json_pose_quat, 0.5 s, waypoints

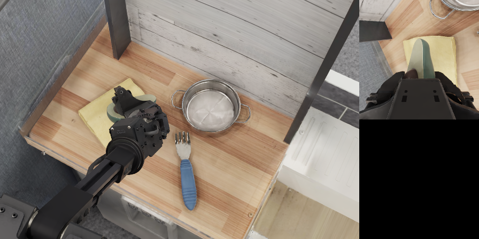R 293 97 67, 33 50 -80, -42 -68 -59, 40. Camera 31 -142 843, 35 19 -92, 48 -88 0
{"arm": {"position": [0.293, 0.097, 0.067], "rotation": [0.298, -0.913, 0.263, -0.093], "gripper": 0.040}}

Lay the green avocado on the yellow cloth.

{"arm": {"position": [0.292, 0.118, 0.043], "rotation": [0.302, -0.917, 0.248, -0.079], "gripper": 0.000}}
